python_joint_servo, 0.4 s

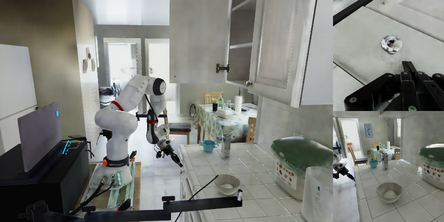R joints 51 47 3 -117 -76 127 112, 404 307 -101, 57 -48 -67, 3 82 -57, 0. Camera 130 -1042 646, 12 96 -24, 99 -12 0
arm.servo_j([0.887, 0.827, 0.057, -2.047, -1.327, 2.214, 1.950])
arm.gripper.move(0.000)

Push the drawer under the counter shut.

arm.servo_j([0.874, 0.783, 0.064, -2.093, -1.331, 2.233, 1.958])
